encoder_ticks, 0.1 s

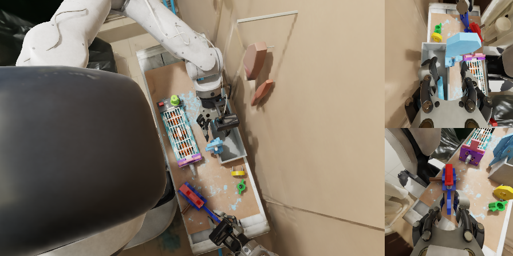R joints -7 -41 -39 -74 -93 -39 -65, 253 -184 62, -47 76 -45, 85 53 1, 22. L joints 29 -35 -5 -102 39 -36 -14, 328 64 128, -2 -78 -62, -100 -4 8, 51. Camera 216 -62 1056, 5 18 -98, 97 -25 0
1966,1583,1608,1210,990,1599,1308,22,2376,1646,1993,887,2487,1640,1890,51

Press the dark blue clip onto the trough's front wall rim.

1938,1561,1609,1243,994,1618,1304,22,2396,1637,1992,902,2514,1646,1942,52
